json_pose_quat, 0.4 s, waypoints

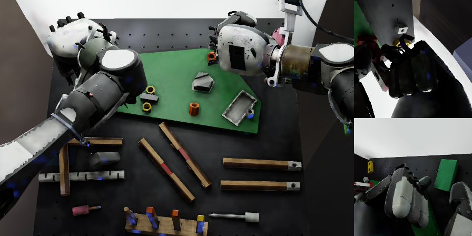R 647 -154 43, 35 -4 -94, -14 -99 -1, 37, tips 40 102 67, 43 40 73, 23 74 2, 36 73 -13, 47 71 -29. L 589 140 50, 28 -24 -93, 65 76 0, 15, tips 35 -92 74, 32 -48 77, 25 -73 17, 41 -70 5, 56 -67 -8. Camera 153 -24 854, 38 1 -93, -4 -100 -3
{"right": {"position": [0.647, -0.154, 0.043], "rotation": [0.007, 0.982, -0.068, 0.177], "gripper": 0.037, "thumb": [0.040, 0.102, 0.067], "index": [0.043, 0.040, 0.073], "middle": [0.023, 0.074, 0.002], "ring": [0.036, 0.073, -0.013], "little": [0.047, 0.071, -0.029]}, "left": {"position": [0.589, 0.140, 0.050], "rotation": [0.177, 0.339, 0.921, -0.066], "gripper": 0.015, "thumb": [0.035, -0.092, 0.074], "index": [0.032, -0.048, 0.077], "middle": [0.025, -0.073, 0.017], "ring": [0.041, -0.070, 0.005], "little": [0.056, -0.067, -0.008]}}

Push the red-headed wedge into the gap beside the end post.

{"right": {"position": [0.649, -0.154, 0.031], "rotation": [0.008, 0.982, -0.067, 0.177], "gripper": 0.036, "thumb": [0.040, 0.101, 0.067], "index": [0.043, 0.042, 0.073]}, "left": {"position": [0.588, 0.139, 0.048], "rotation": [0.177, 0.340, 0.921, -0.071], "gripper": 0.000}}
